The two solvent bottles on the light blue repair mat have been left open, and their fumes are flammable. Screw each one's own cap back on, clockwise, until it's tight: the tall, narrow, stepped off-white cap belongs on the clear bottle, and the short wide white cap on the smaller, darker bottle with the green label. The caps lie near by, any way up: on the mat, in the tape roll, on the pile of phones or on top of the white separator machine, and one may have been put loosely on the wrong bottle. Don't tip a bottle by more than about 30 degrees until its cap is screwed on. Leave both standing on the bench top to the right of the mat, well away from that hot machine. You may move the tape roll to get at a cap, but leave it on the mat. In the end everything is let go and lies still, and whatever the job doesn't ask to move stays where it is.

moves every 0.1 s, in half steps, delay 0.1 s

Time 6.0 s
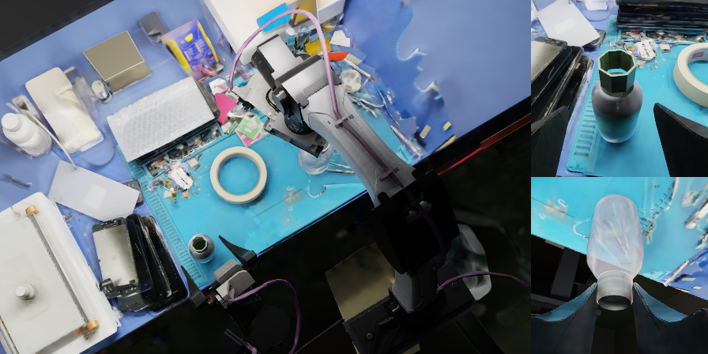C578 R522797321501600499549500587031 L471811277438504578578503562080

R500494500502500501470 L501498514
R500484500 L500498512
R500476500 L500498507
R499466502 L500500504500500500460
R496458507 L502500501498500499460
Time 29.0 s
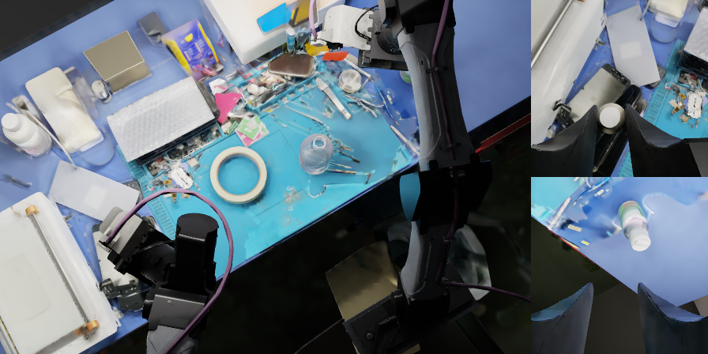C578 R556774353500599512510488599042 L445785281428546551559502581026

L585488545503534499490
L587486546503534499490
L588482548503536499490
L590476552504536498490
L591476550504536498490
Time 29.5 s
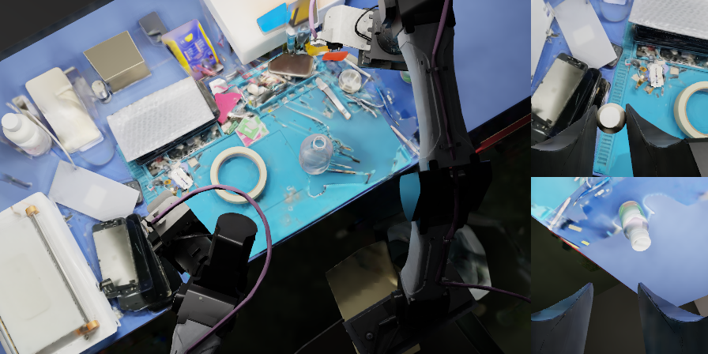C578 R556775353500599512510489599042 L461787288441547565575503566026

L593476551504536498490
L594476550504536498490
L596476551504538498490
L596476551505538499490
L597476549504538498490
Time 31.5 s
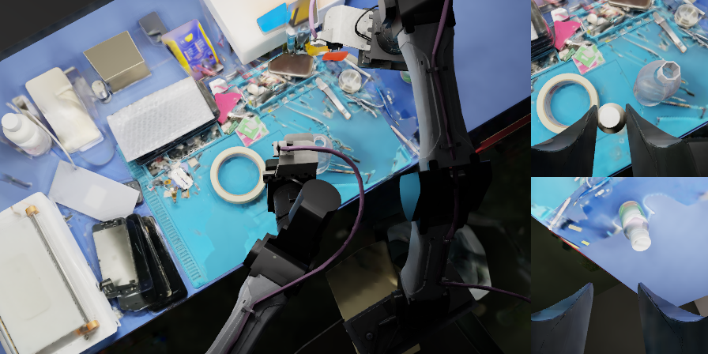C578 R556775353500599512510489599042 L508788311493549587600503507026

L541472518506512494490
L537470516508510495490
L532474510505508496490
L527474509505506496490
L523472509506506494490
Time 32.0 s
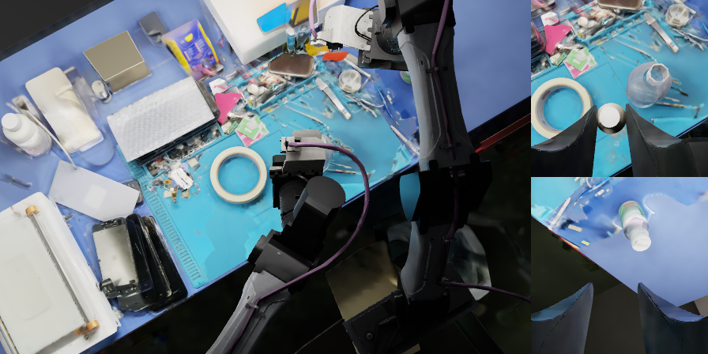C578 R556775353500599512510489599042 L511788313495549587600503504026

L522474506506506494490
L522474506506506494490
L517476506507504497490
L513482506504502498490
L505490503
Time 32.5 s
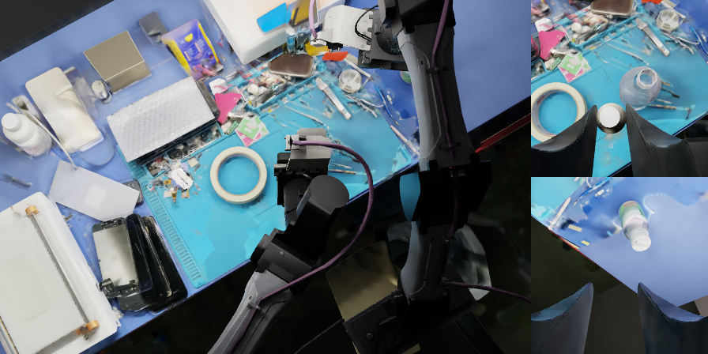C578 R556775353500599512510489599042 L513785313498547588600501501026

L501494503
hold
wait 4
L506502509502500501490
L514502515
L529504534504500500490
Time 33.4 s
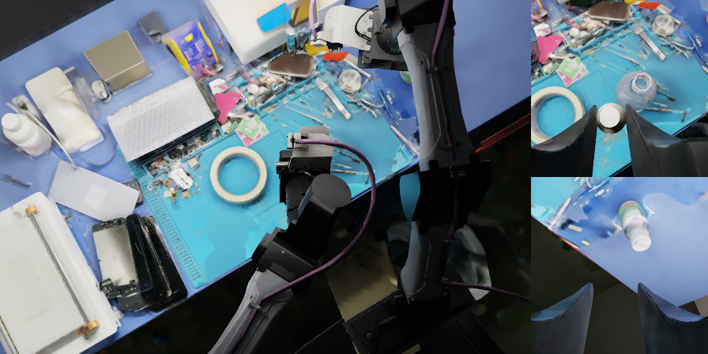C578 R556775353500599512510489599042 L514784315499546589600501501026

L538504542
L530504535504500500490
L525508529506498501490
L519508526505498503490
L518510525505498503490
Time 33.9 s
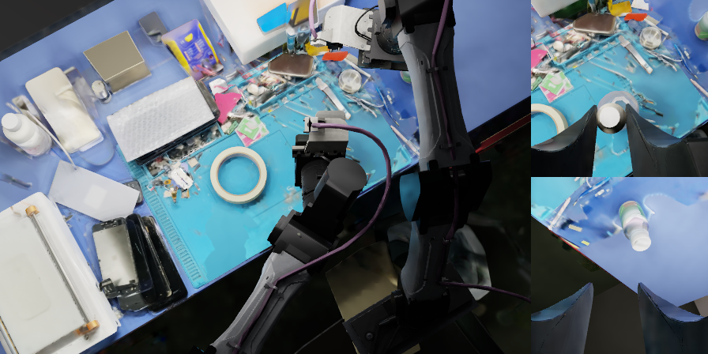C578 R556775353500599512510489599042 L521786322500545590600500500026

L509514517
L503516511
L499516506
L498516503
L497520501
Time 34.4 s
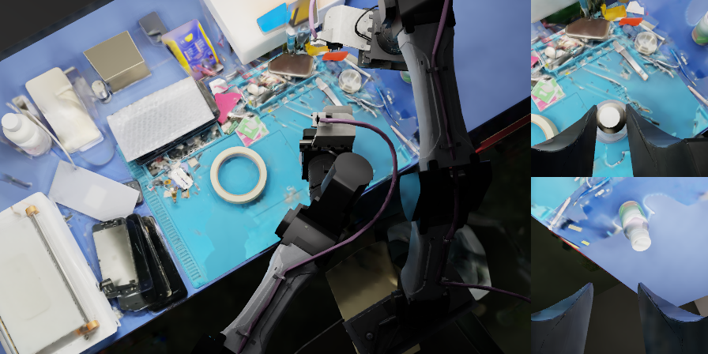C578 R556775353500599512510489599042 L523788324500543590600500500026

L496526500
L495530497
L492530493
L491530492497496505490
L491530492497496505490
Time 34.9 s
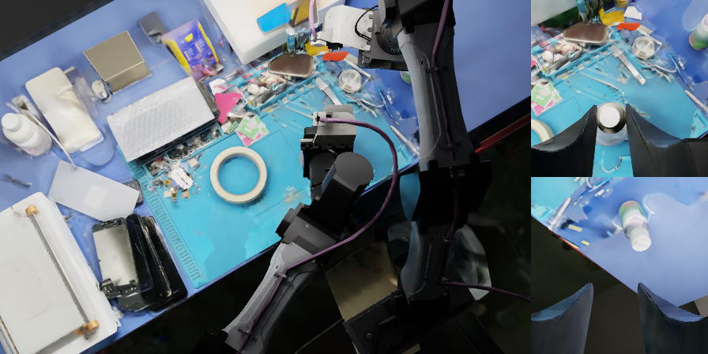C578 R556775353500599512510489599042 L524788325501541591600499500026

L491530492497496505490
L492530490495498504490
L492530490495498504490
L492524493
L496514495
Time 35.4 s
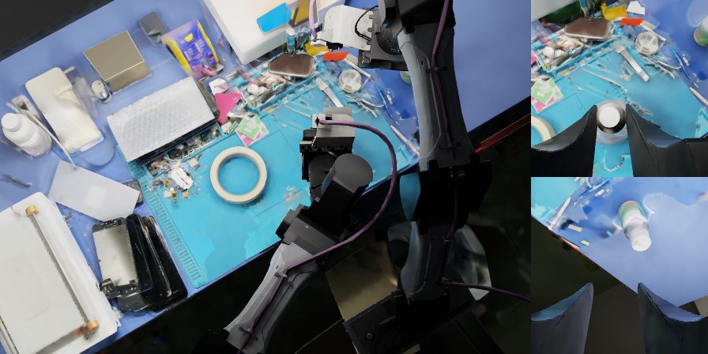C578 R556775353500599512510489599042 L523791325499543590600500501026

L499508497
L499506497
L499506497
L499506497
L499506497
L499506497
L499506497
L499506497
L499506497
L499506497499500502540
L499504497499500502540
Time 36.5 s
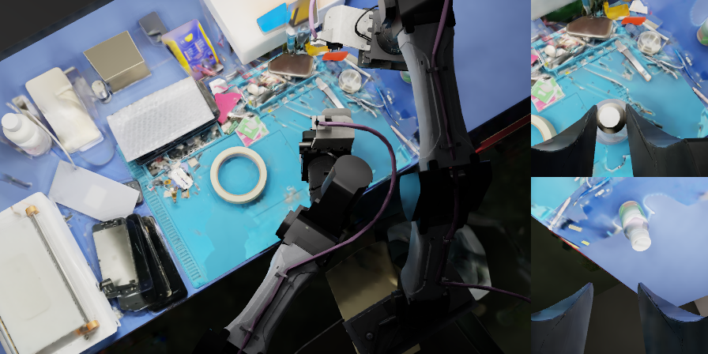C578 R556775353500599512510489599042 L523791324498542591600501501032

L500502500500500500540
L504486505504500498524
L506482506504500498520
L504484505504500498509
L504484505
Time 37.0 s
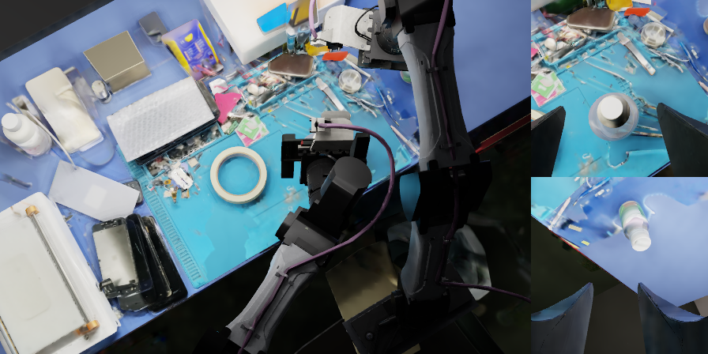C578 R556775353500599512510489599041 L522794324498544590600502501086

L504484505
L503484507
R492502493500494500500 L503484507
R483504485498488499500 L503486507
R466502468498476499500 L502500504508498498500
R452492459503464499500 L502514501512498500500
R443482451507456500500 L495552492519494504500
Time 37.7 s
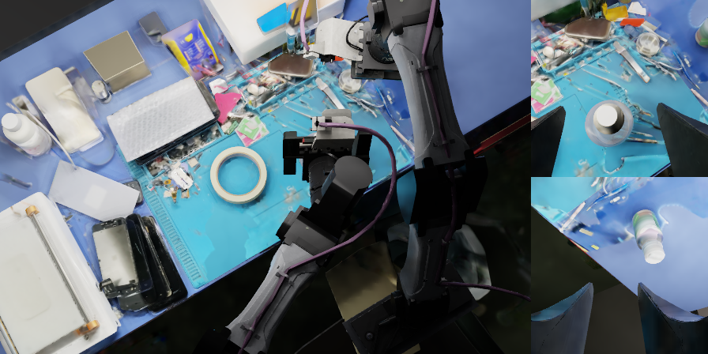C578 R551780347501600503501497600041 L524789326500537593600497501086

R439478449508452502500 L485594482522488511500
R439482449506450501500 L478624478525484517500
R439488449504450500500 L472642473523482523500
R437492450503450502500 L467642473520480524500
R438490451503452502500 L467636473515480525500
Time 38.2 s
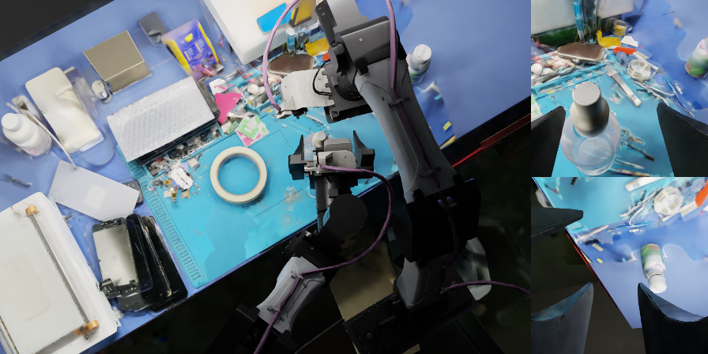C578 R538781334502600500469500595041 L526800326494506600599491506086

R459486471507466504500 L471612475502486524500
R463486476507470504500 L473584479496490521500
R466488475506472506500 L476550486499492513500
R463488473504470505500 L481544489500494512500
R472486481506478506500 L484548488496494511500
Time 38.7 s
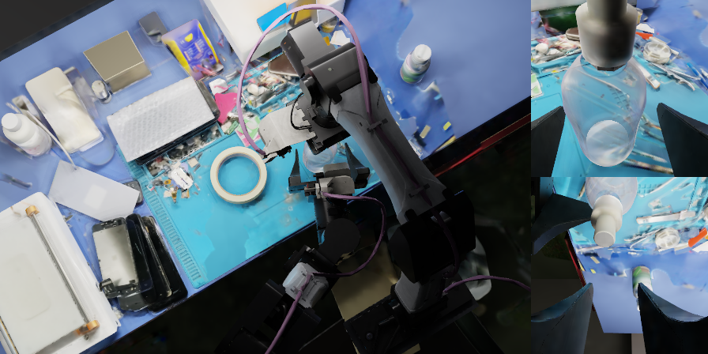C578 R530783327503600498450503586041 L524813324488499599599497512086

R476484486506480506500 L487540490494496510500
R478484487506484506500 L488526493496498507500
R477484488508484507500 L490518494497498505500
R481486489506486506500 L490520494497498505500
R483484490508486507500 L490522494496498507500
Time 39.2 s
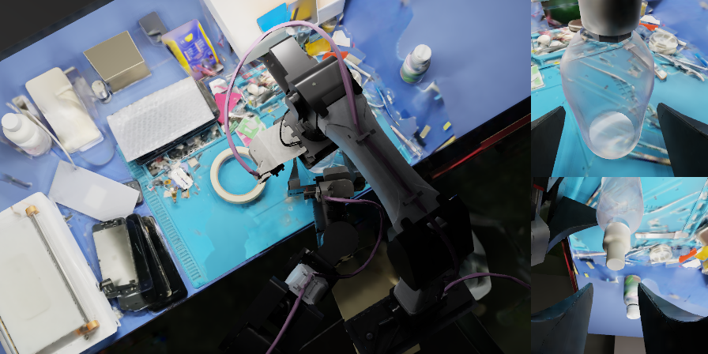C578 R526783323504600497442505581041 L524816323488500599599499512086

R482484491506488506500 L490524494496498507500
R487482494508490507500 L490524494496498507500
R488484497506492509500 L491520495497498505500
R490484497506492509500 L493512496
R489484498506492509500 L495508497
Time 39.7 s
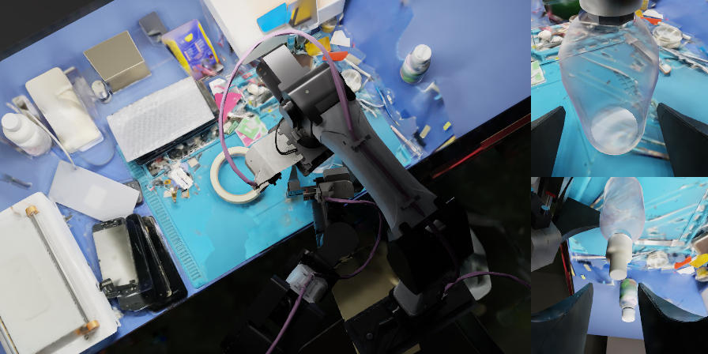C578 R524784322504600497438505578041 L523818323487500599599501513086

R491482499506494509500 L495506497
R492482502506496509500 L497506498
R492482502506496509500 L497504498
R492482502506496509500 L498504499498500499460
R492482502506496509500 L498502499498500499460
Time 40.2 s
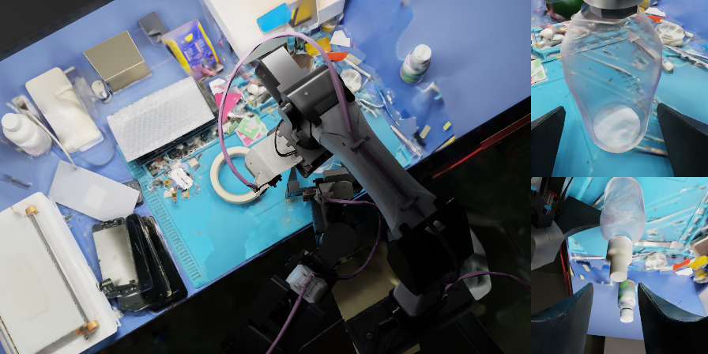C578 R524784321504600497437505577041 L523819323487501599599502513078

R493484500506496506500 L500500500500500500460
R496490500 L500500500500500500460
R496496500 L500500500500500500460
L500500500500500500460
hold
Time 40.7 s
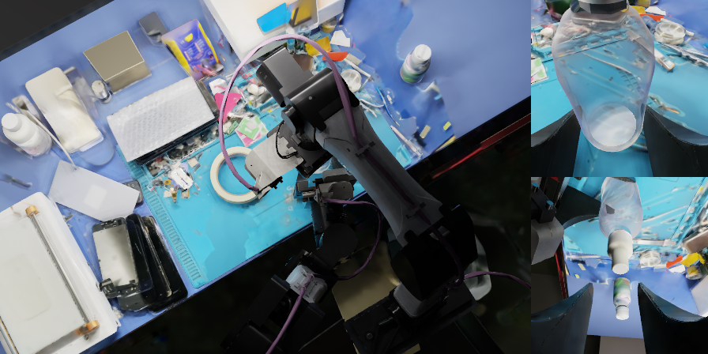C578 R523782321501600500435501576041 L522819323487501599599502513055

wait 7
R499510502
R496522502
R494544499
R497558493
R501548491495502497500
R506542490495504497500
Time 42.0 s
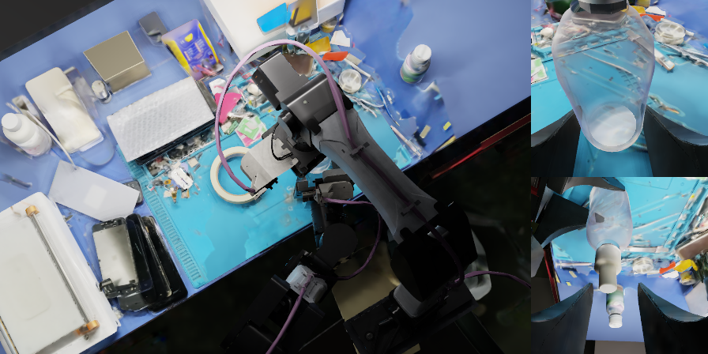C578 R521788322500600502434499575041 L522819323487501599599502513055

R504540493495504497500
R505532491495504497500
R505524491495504497500
R507520492495504497500
R507518492495504497500
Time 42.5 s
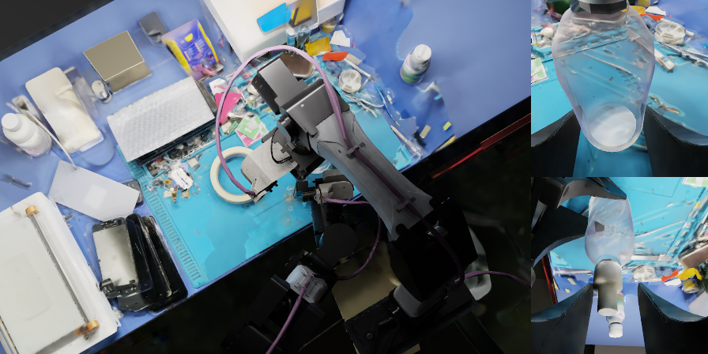C578 R521792322500600502434499575041 L522819323487501599599502513055

R505514491495504497500
R504514493
R506512494
R506512494
R504512493
R503510495497502498460
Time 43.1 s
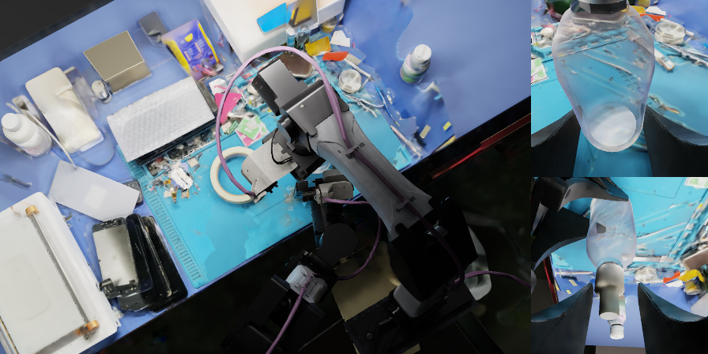C578 R521793322500600501435500576041 L522819323487501599599502513055

R502508497498502499460
R500506500498500499475
R500506500498500499475
R500506500498500499475
R500514500
R500520500
R500520500
R501526498
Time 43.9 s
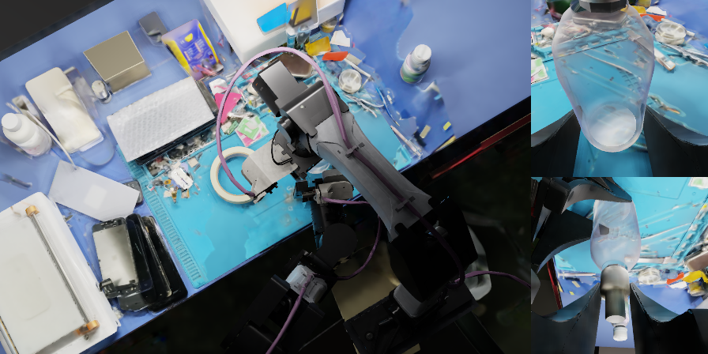C578 R521793322500600501436500577026 L522819323487501599599502513055

R501532498
R501532498
R500532500495532497490
R500532500495566497490
R500532500492594498490
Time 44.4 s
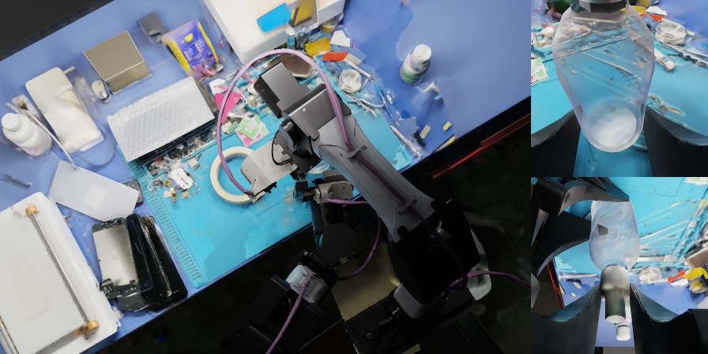C578 R521793322499600503445497583026 L522819323487501599599502513055

R500532500492610498490
R500532500492616498490
R498532499491620499490
R498530499492622502490
R499532497492624502490
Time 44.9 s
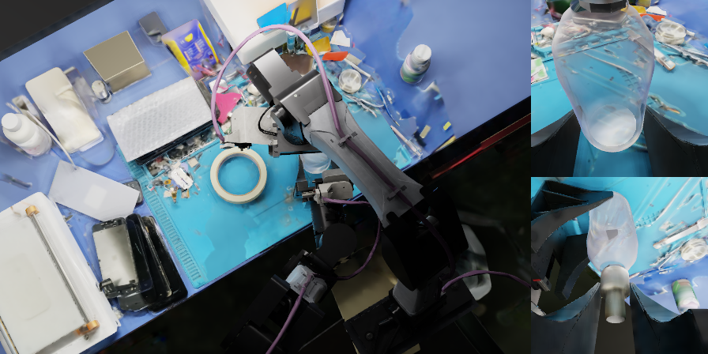C578 R521793322501600504510496599026 L522819323487501599599502513055

R499532497490624501490
R499528497492624502490
R498526499492622502490
R498524499492622502490
R498522499492622502490
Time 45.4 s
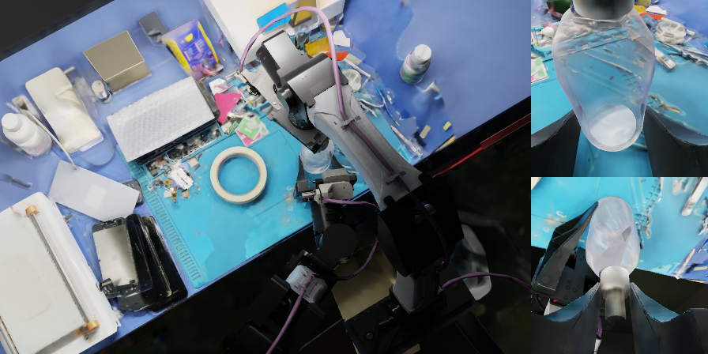C578 R522795322501600503575497566026 L522819323487501599599502513054

R497522498492624502490
R497522498492624502490
R497522498492626502490
R497522498492628502490
R498522496493628500490
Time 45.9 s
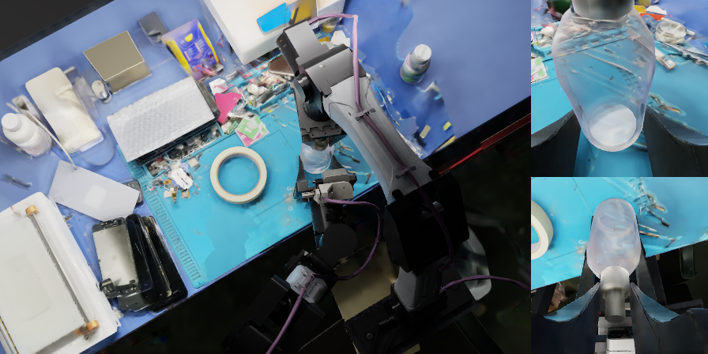C578 R522795322501600503600499499026 L522819323487501599599502513054

R496522495493628500490
R496522495493630500490
R500500500500500500490
R500500500500500500490
R503500502500490500490
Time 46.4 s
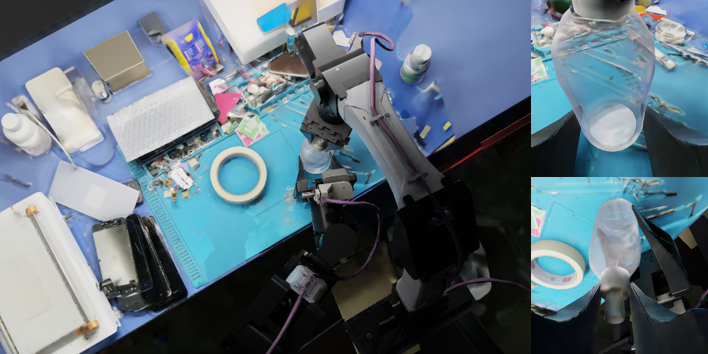C578 R523795322501600503590501456026 L522819323487501599599502513054

hold
R503500502501510498490
R503500502501522498490
R503500502501532498490
R503500502500540500490
R503502502500534500490
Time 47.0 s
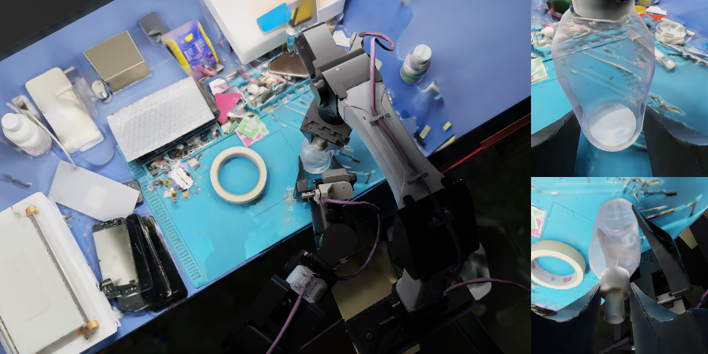C578 R523795322501600503588500453026 L522819323487501599599502513054

R502500501500528500490
R500500500500524500490
R502500501500520500490
R502500501500518500490
R502500501500516500490
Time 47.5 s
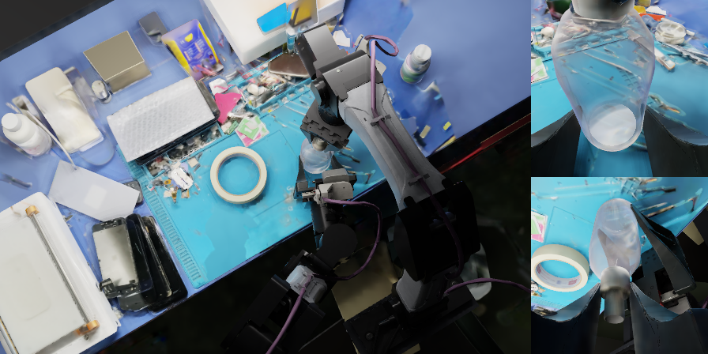C578 R523795322502600503585500448026 L522819323487501599599502513054

R502500501500516500490
R502500501500516500490 L500498500500500500534
R502500501500516500490 L500498500500500500533
R502500501500514500490 L500498500501500498528
R503500499500508500490 L502496501
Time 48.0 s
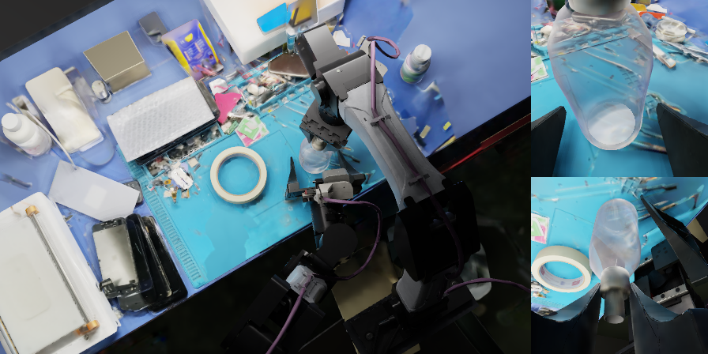C578 R522795322501600503583501444026 L522820322487501599599502513086

R504500500 L502496501
R504500500 L500496500
R504500500 L500496500
R504500500
R504502500
R504498500 L501498494
